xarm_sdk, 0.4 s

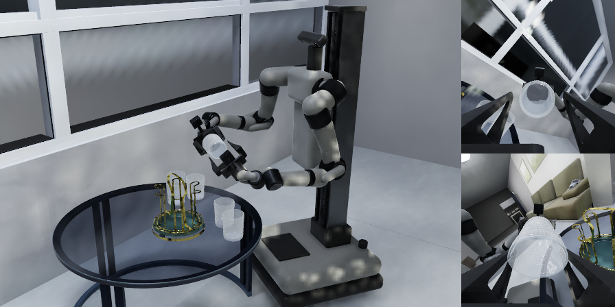R 399 -27 272, 0 100 -1, 86 -1 -51, 77. L 403 69 281, 32 -84 45, -80 1 59, 89. Camera 948 1706 901, -32 -88 -34, -94 34 0
right.set_servo_cartesian([398.8, -27.1, 271.8, -91.3, -59.4, 1.1])
right.set_gripper_position(725)
left.set_servo_cartesian([403.3, 68.6, 280.5, 53.2, -42.0, 47.6])
left.set_gripper_position(839)

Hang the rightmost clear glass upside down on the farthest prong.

right.set_servo_cartesian([398.8, -27.1, 271.6, -91.2, -59.4, 1.1])
right.set_gripper_position(331)
left.set_servo_cartesian([404.3, 52.5, 278.7, 53.1, -42.8, 48.3])
left.set_gripper_position(845)
